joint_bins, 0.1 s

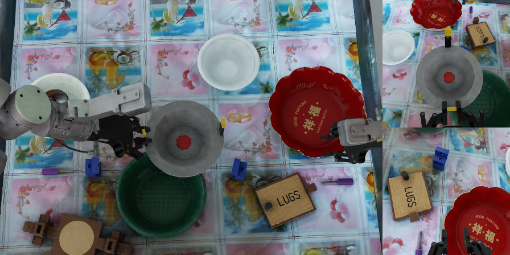R joints 97 66 -127 -85 42 -16 52, 399 -265 87, 5 62 -78, 99 10 14, 26. L joints -54 55 52 -104 -29 43 -63, 404 103 174, 7 -65 -75, -99 -13 2, 14. Camera 130 21 1089, 30 -1 -95, -3 -100 0

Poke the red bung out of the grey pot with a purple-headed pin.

116 131 128 144 141 107 142 100 120 115 133 144 133 129 127 0
